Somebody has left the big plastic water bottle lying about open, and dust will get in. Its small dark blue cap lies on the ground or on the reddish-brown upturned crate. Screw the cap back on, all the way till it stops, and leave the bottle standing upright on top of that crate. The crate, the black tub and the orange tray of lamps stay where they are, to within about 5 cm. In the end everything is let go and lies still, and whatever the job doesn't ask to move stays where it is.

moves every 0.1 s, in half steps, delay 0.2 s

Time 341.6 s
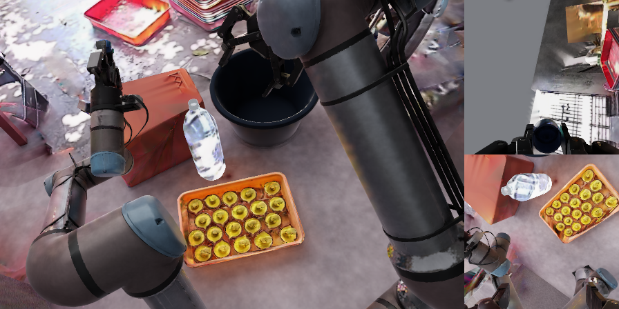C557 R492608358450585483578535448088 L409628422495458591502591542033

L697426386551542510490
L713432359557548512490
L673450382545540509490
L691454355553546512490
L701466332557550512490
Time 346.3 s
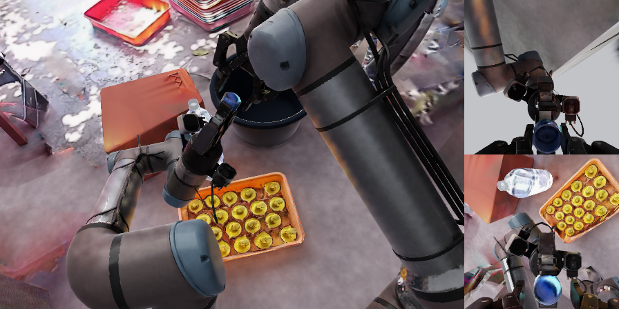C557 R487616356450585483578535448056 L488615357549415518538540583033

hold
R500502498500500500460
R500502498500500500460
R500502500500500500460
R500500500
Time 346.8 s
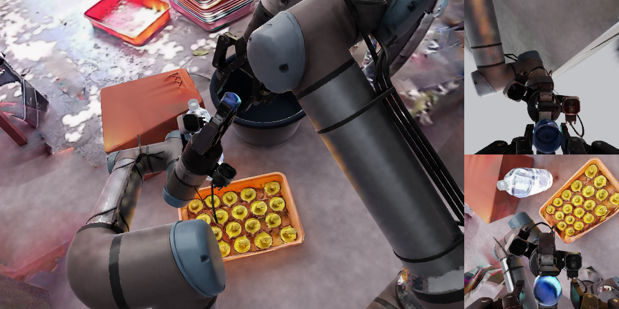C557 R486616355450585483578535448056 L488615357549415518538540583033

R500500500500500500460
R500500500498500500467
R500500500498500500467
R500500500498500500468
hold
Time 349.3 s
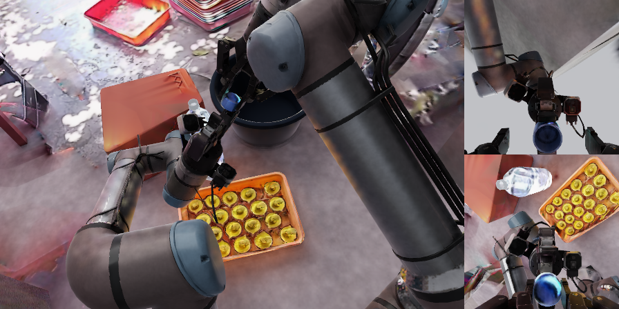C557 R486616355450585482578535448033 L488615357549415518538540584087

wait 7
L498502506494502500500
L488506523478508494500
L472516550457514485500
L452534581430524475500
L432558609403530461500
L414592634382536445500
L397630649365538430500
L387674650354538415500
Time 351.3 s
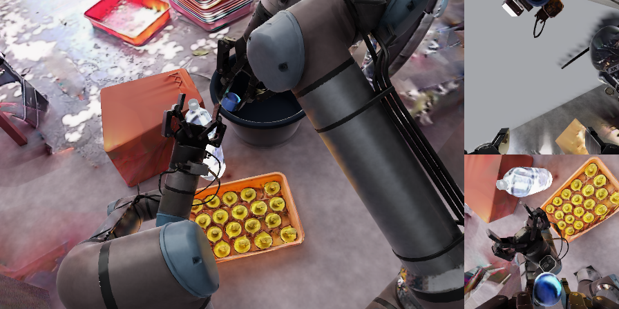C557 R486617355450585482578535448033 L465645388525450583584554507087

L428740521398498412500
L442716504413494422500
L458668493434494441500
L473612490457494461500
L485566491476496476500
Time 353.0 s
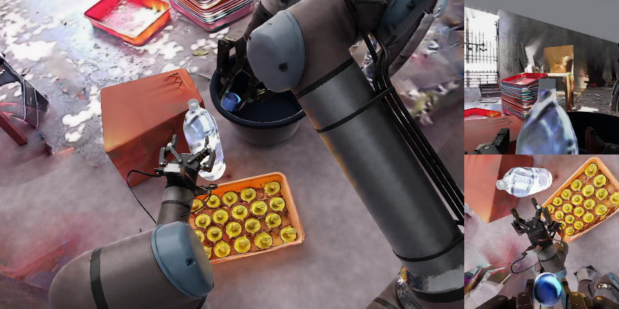C557 R486617355450585482578535448033 L453687392511500599599500489087

L509498545
L509500545
L507500539
L506500534
L504500532
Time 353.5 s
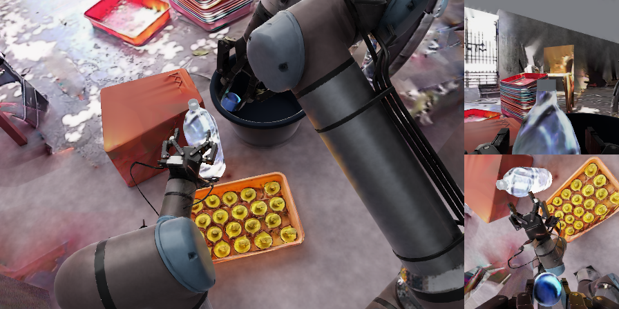C557 R486617355450585482578535448033 L454687399511500599599500489087

L504500530
L504500530
L502500528
L502500524
L502498522
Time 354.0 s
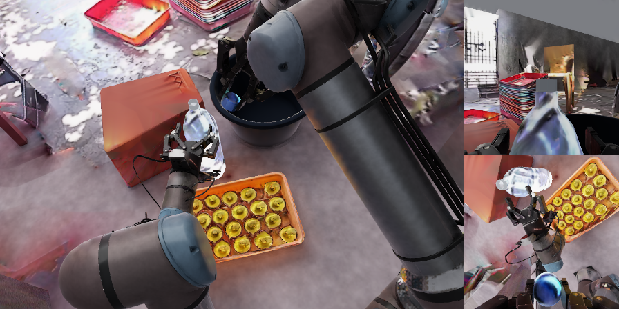C557 R486617355450585482578535448033 L455687403511500599599500489087

L503498520
L503498518
L503500518
L501500516
L501500514
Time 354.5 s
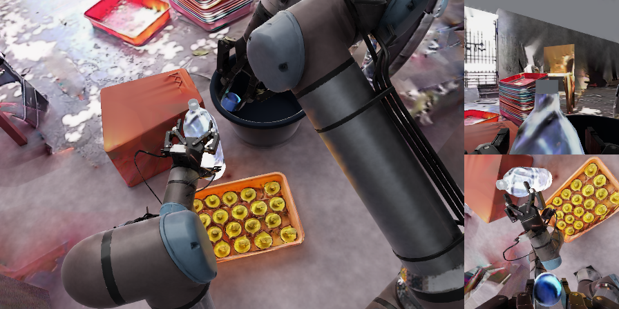C557 R486617355450585482578535448033 L455687406511500599599500489087

L501500512
L501500512
L501500510
L501500508
L501500508
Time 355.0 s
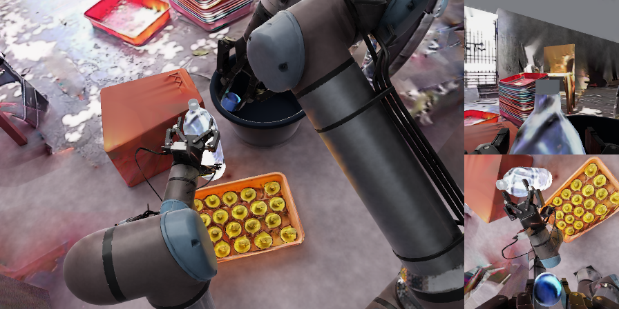C557 R486617355450585482578535448033 L455687408511500599599500489087

L501500508
L501498508
L501498508
L501498508
L501500508
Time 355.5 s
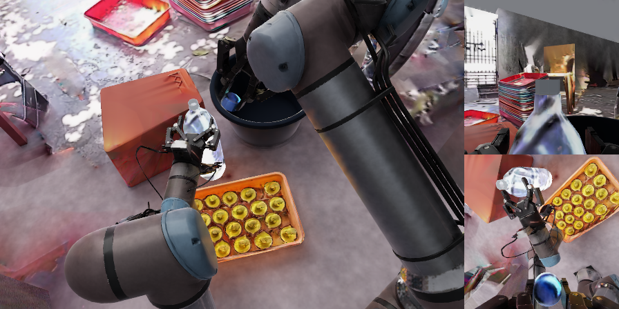C557 R486617355450585482578535448033 L455687409511500599599500489087

L501500508
L501500508
L500500506
L500500506
L500500504500500500460
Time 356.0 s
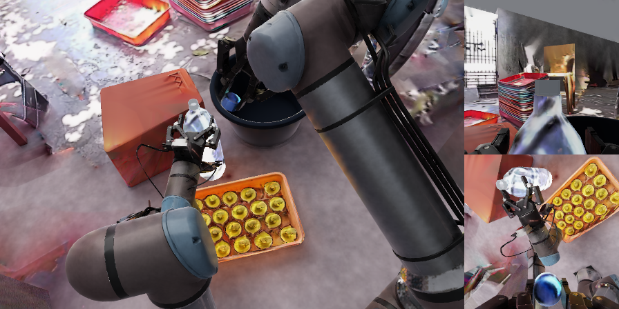C557 R486617355450585482578535448033 L455687410511500599599500489087

L500500502500500500460
L500500500500500500460
hold
L500500500500500500460
L500500500500500500460
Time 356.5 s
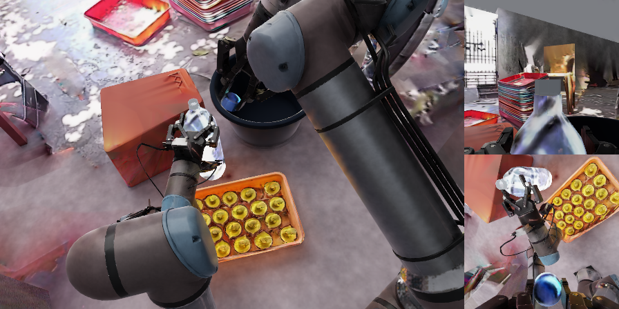C557 R486617355450585482578535448033 L455687411511500599599500489079

L500500500500500500460
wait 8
R491510513504498496490
R470538552509490485490
R436578606518480471490
R400626659527468456490
R369670699534456442490
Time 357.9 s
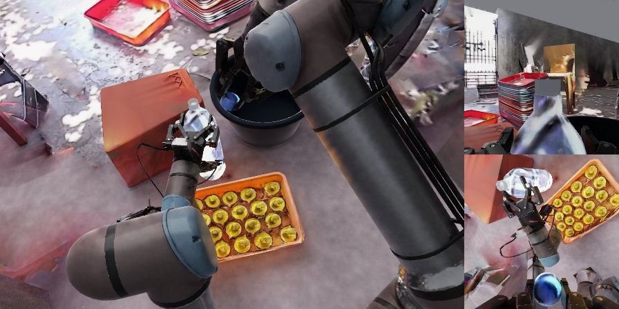C557 R484619359453587483580533450033 L455687411511500599599500489079

R390644665530462452490
R380664670532458448490
R376670662530456448490
R403636625523464458490
R406634614521464459490
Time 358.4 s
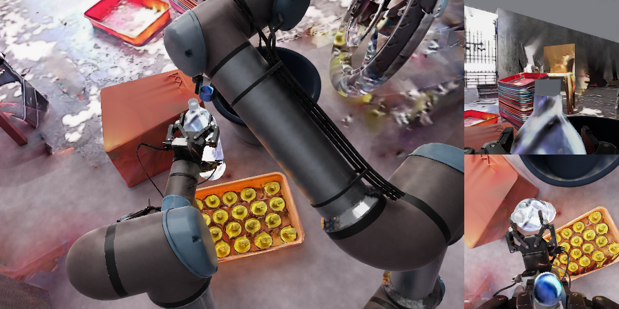C557 R467641385480598491595517472033 L455687411511500599599500489079

R426606587516472467490
R448576560512480477490
R467550538507488486490
R482528521505492492490
R491516509
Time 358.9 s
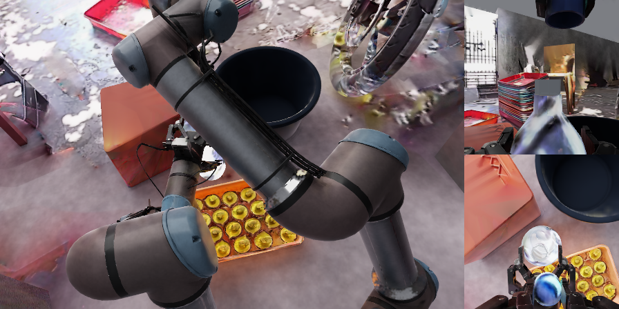C557 R455658399498600499599501488033 L455687411511500599599500489079

R494508506
R496504504
R498504502
hold
hold
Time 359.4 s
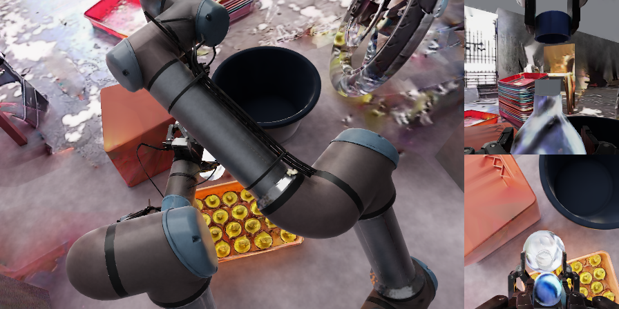C557 R454659400500600500600500490033 L455687411511500599599500489079

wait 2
R501508508
R501518516
R502524522
R504530528
R504530528
R502530526
R502524522
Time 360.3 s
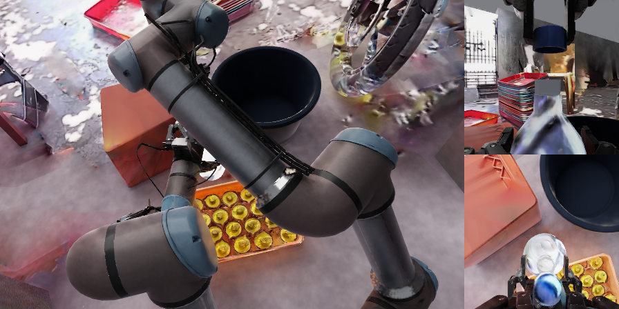C557 R454662403500600500600500490033 L455687411511500599599500489079

R501522514
R501522510
R502524506
R502524504
R504520502
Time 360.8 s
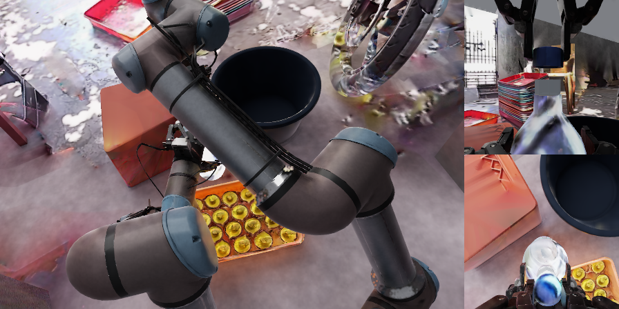C557 R454666405500600500600500490033 L455687411511500599599500489079

R504514500
R504514500
R504512500
R502512500
R502508500
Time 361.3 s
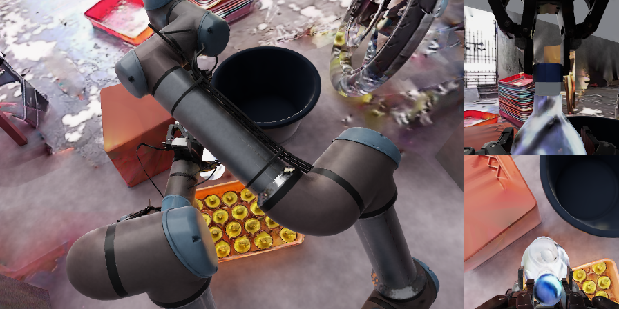C557 R454670406501600500600499490033 L455687411511500599599500489079

R502508500
R502506500
R502506500
R502506500
R502508498
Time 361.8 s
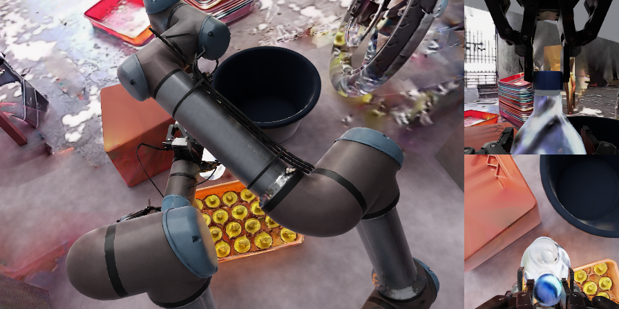C557 R454671406500600500600500490033 L455687411511500599599500489079

R502510498
R502512498
R502512498
R502512498
R502512498498536500490
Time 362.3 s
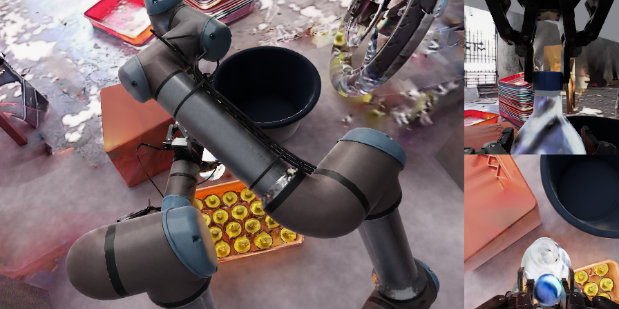C557 R454672406500600501600501490033 L455687411511500599599500489078

R502512500498570500490
R502512500498602500490
R500510500498622500490
R500508500498634500490
R500506500498638500490
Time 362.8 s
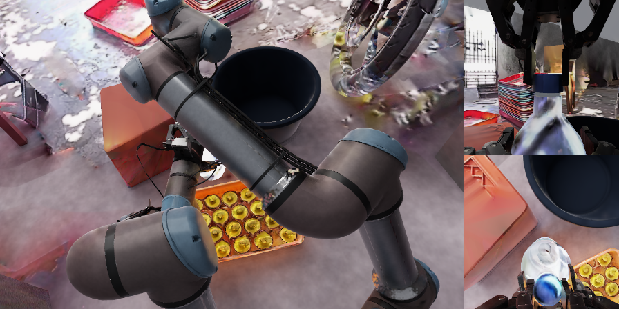C557 R454672406499600501592501461033 L455687411511500599599500489078

R500504500498642500490
R500502502498642500490
R500502502498642500490
R502502502498642500490
R502502502498642500490
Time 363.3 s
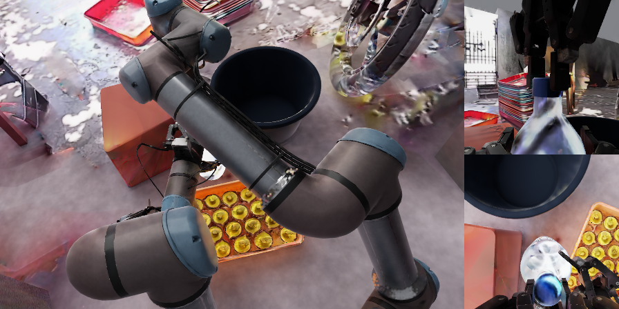C557 R454673406500600500543500410033 L455687411511500599599500489078

R502502502498644500490
R502502502500644500490
R502502502500644500490
R502502502500654500490
R502502502500664500490
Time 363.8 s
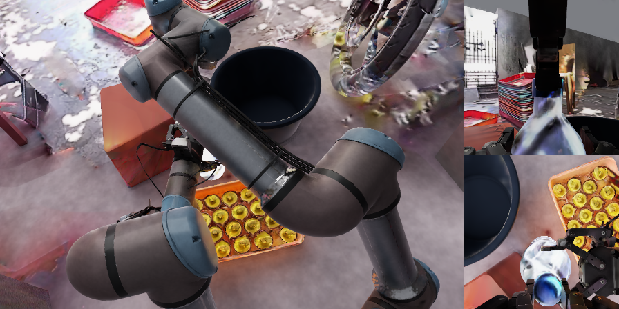C557 R454673406500600500470500405033 L455687411511500599599500489078

R502502500498674500466
R504500500498680500466
R504500500498684500467
R504500500498688500490
R504500500500692500490
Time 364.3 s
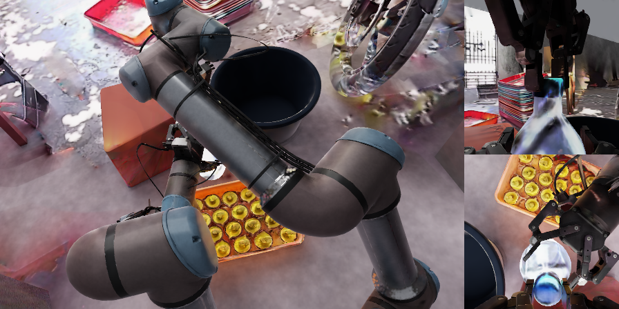C557 R454673406500600500408500460034 L455687411511500599599500489078

R502500500500694500490
R502500500500654500490
R502500500500614500490
R502498498500574500490
R502498498500542500490
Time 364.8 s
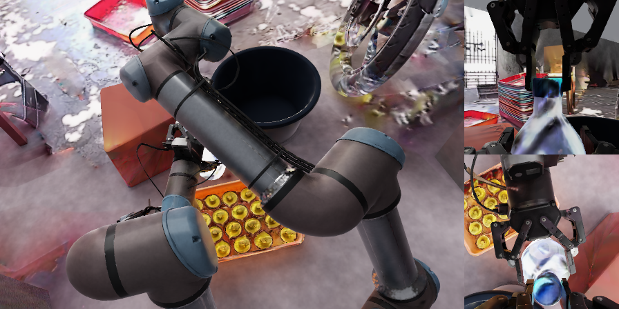C557 R454674407500600500410500543034 L455687411511500599599500489078

R502498500500520500490
R502498500500510500490
hold
hold
hold
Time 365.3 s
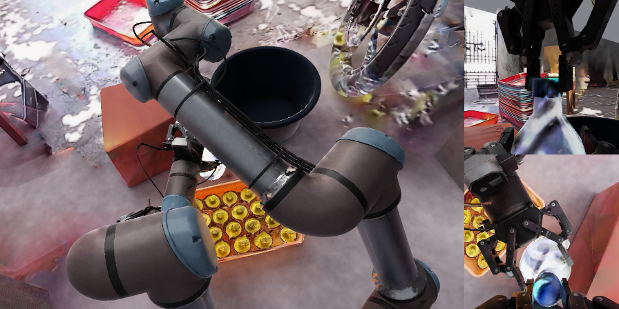C557 R454674406500600500419500558034 L455687411511500599599500489078

hold
R500498500500498500540
R500498500500498500540
R500498500500498500540
R500498500500498500540
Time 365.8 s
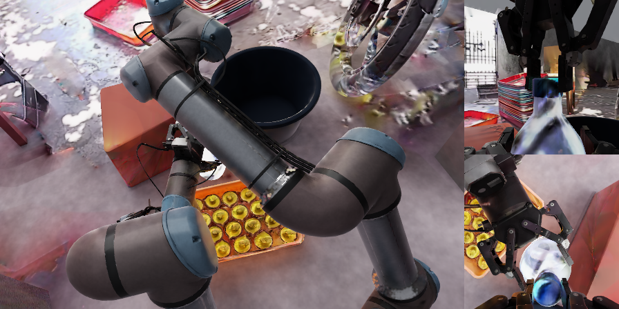C557 R454673406500600500419500559034 L455687411511499599599500489078

R500500500500500502537
R500502500500500500521
R500502500500500500505
hold
hold
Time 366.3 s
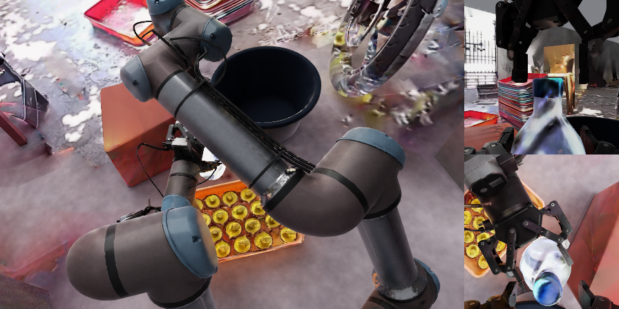C557 R454673406500600500419500558075 L455687411511500599599500489078

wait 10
R559460516
R696376536
R694378538
R805316530
R744356515
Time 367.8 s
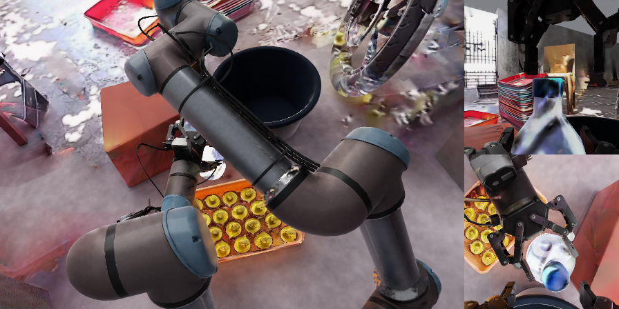C557 R466666409500600500419500558075 L455687411511500599599500489078

R684394507
R673402494
R619434493
R587452494
R552470496
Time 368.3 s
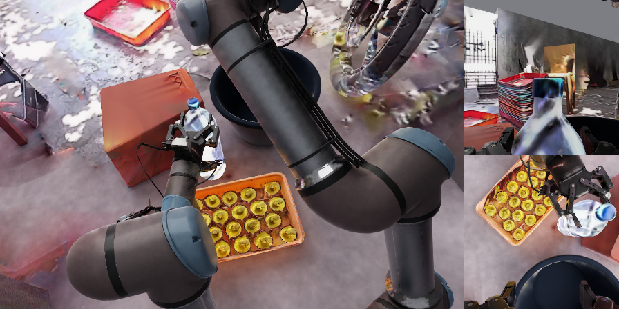C557 R497647411500600500419500558075 L455687411511500599599500489078

R528484498
R514492499
R508496501
R504498500
hold
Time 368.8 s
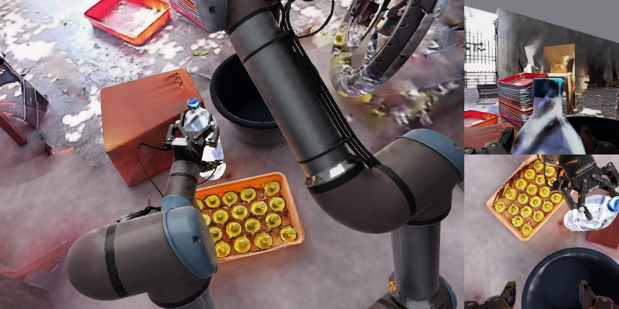C557 R504644410500600500419500558075 L455687411511500599599500489078

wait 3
L498490504
L493464516
L486424531500498500490
L477370542
L472314550502496502490
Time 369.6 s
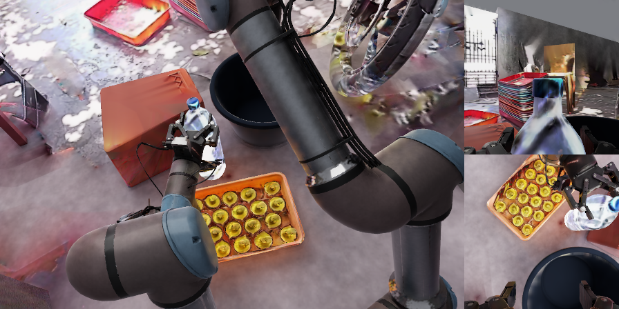C557 R504643410500600500419500558075 L455686412510501599599499490077

L469268546
L469232534502496502490
L476282520
L482272503
L485270485502496500490
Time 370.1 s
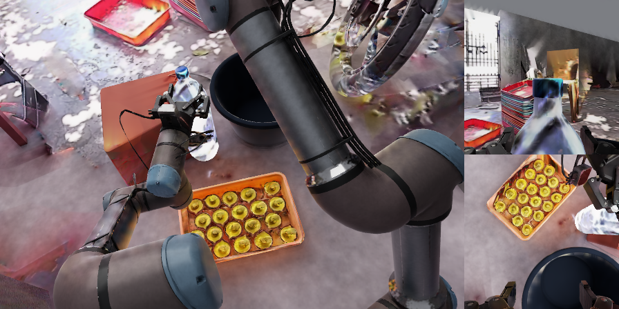C557 R504643410500600500419500558075 L451656419509501600600500491077

L490266471
L495282464
L497326464
L498380472
L499424480
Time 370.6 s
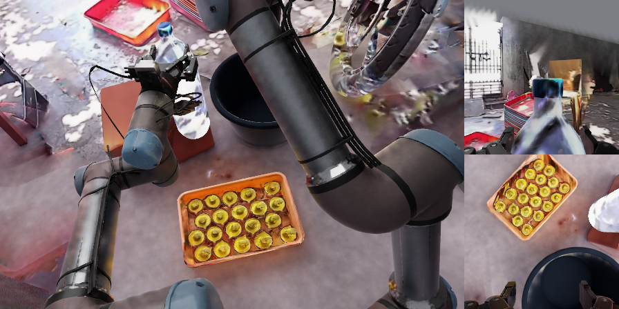C557 R504643410500600500419500558075 L449625417507501600600500493077

L501456488
L501474492
L500482494
L502486494
L502488496
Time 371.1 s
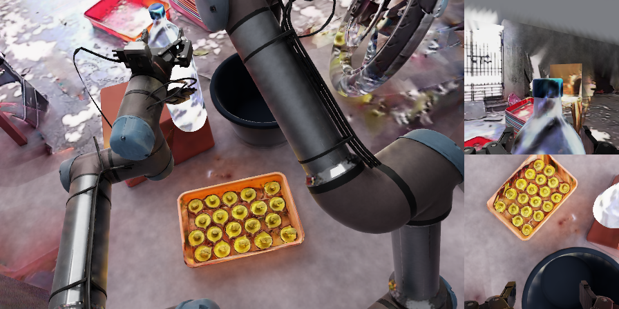C557 R504643410500600500419500558075 L448617415507501600600500493077

L502492496
L500496498
hold
hold
L476504520500498500490
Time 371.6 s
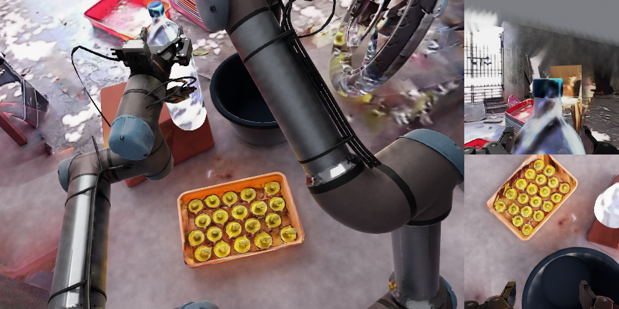C557 R504643410500600500419500558075 L449615414507500600600500493077

L415512564500492500490
L331526618500488500490
L252544657500482500490
L282540631500486500490
L262550625498486500490
L299546596498488500490
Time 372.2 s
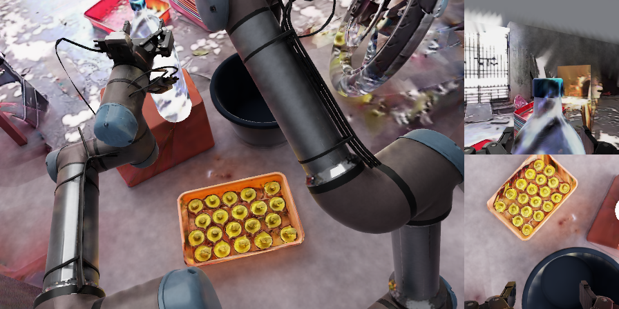C557 R504643410500600500419500558075 L428617428502499600600500498077

L351538567498492500490
L403528543
L446518524
L473512512
L485510507
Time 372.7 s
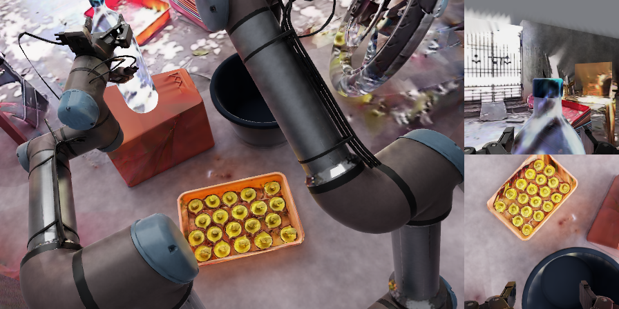C557 R504643410500600500419500558075 L405622439497500600600500503077

L494508504
L498506502
hold
L504500498
L504498498
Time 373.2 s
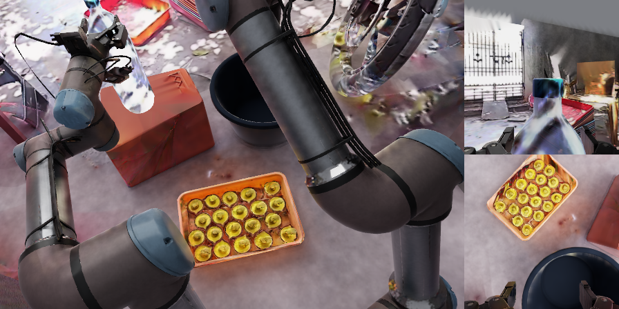C557 R504643410500600500419500558075 L403624440497500600600500503077

L504498498
L504498498
L504498498
L502496498
L500496498
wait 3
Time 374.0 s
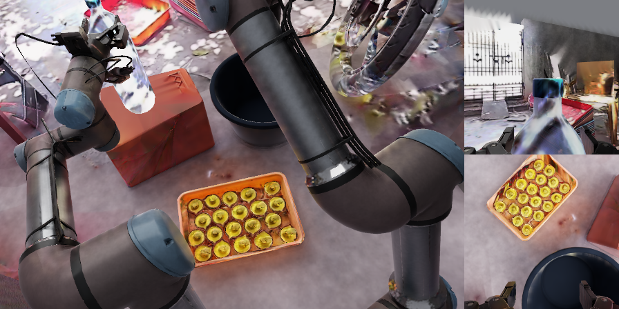C557 R504643410500600500419500558075 L403623440497500600600500503077

hold
L500506500
L500510500
L500512500
L500514500
L500514502
L500516502
L500516502
L500516502
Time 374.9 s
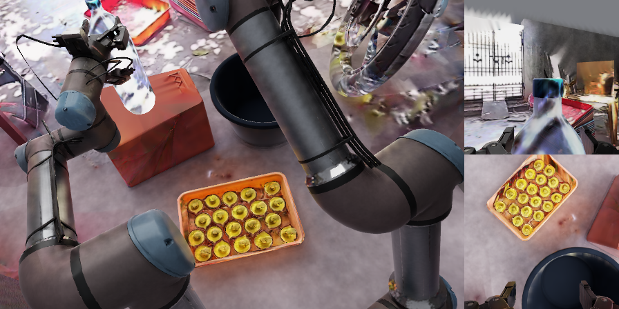C557 R504643410500600500419500558075 L403624440497500600600500503077

L500516502
L500514502
L500514502
L500514502
L498514502
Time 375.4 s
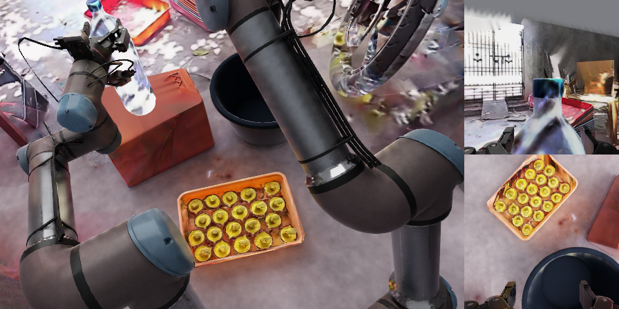C557 R504643410500600500419500558075 L403626440497500600600500503077

L498514502
L498514502
L498514502
L500514502
L500512502
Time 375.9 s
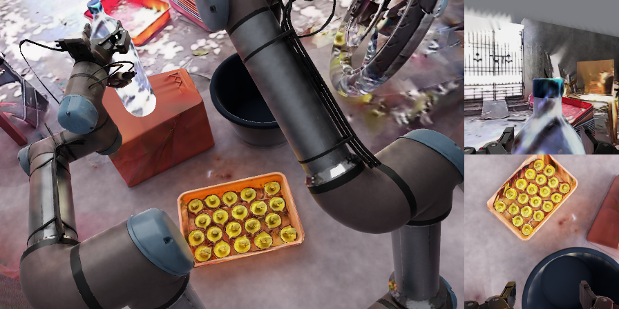C557 R504643410500600500419500558075 L403627440497500600600500503077

L500510502
L500508504
L500506504
L500506502
hold
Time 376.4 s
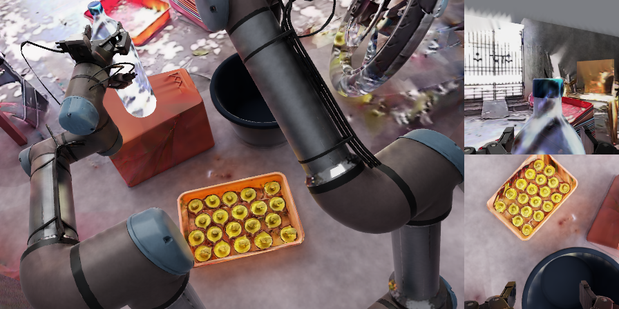C557 R504643410500600500419500558075 L403628440497500600600500503077

hold
L500500500500500500514
L500500500500500500510
L500498500500500500510
L500498500500500500510
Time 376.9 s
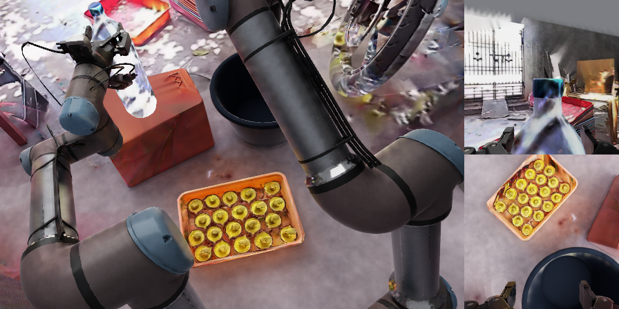C557 R504643410500600500419500558075 L403629440497500600600500503077

L500498500500500500508
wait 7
L501494490
L502488478
L502482468
L501480462
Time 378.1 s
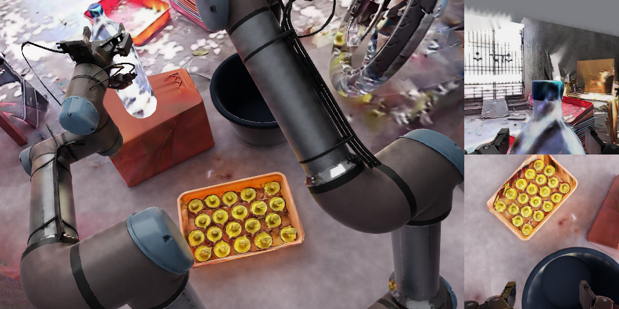C557 R504643410500600500419500558075 L403628440497500600600500503087

L501478458
L501476458
L501476456
L501480464
L501480464
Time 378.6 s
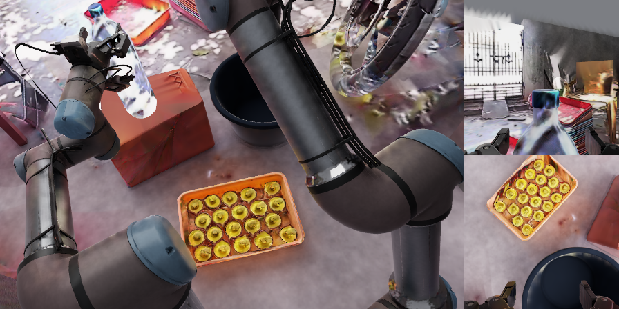C557 R504643410500600500419500558075 L403625434497500600600500503087

L501480464
L501478460
L501478458
L501478458
L501478456
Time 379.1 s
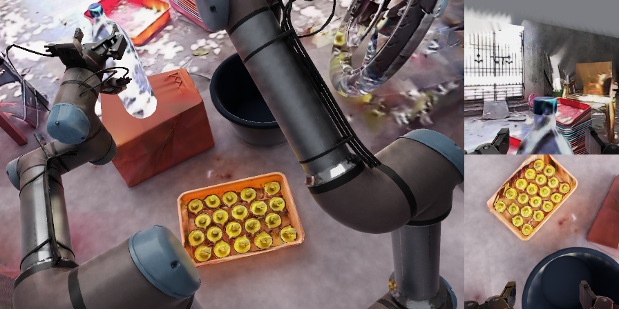C557 R504643410500600500419500558075 L404621428497500600600500503087

L501476456
L501480464
L500486474
L499492484
L499498492
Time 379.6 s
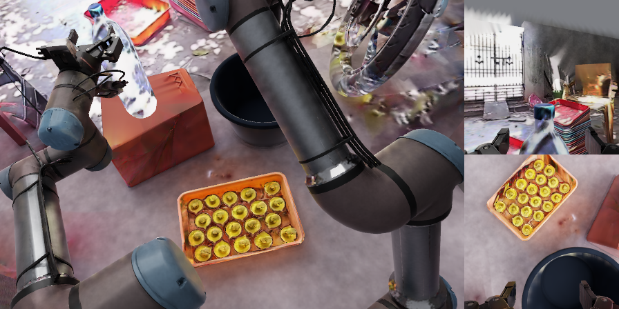C557 R504643410500600500419500558075 L404618422497500600600500503087

L498500496
hold
hold
hold
hold
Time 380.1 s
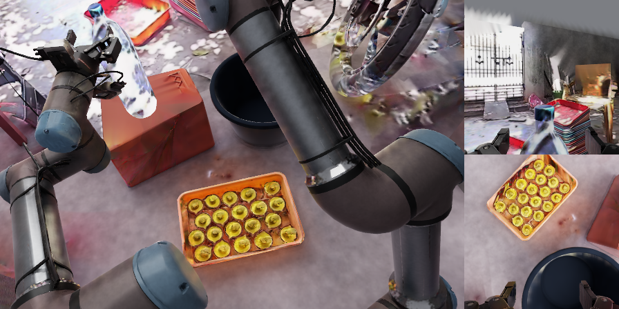C557 R504643410500600500419500558075 L404617421497500600600500503087

hold
hold
hold
hold
hold
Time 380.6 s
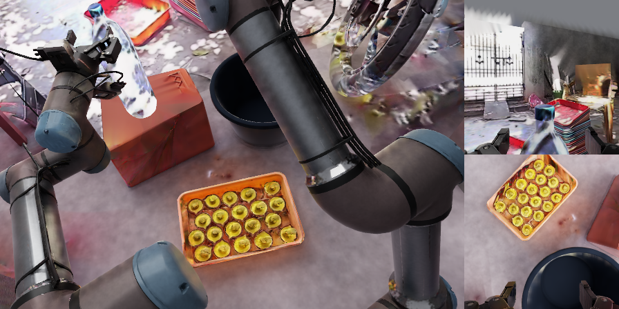C557 R504643410500600500419500558075 L404617421497500600600500503087

hold
hold
hold
hold
hold
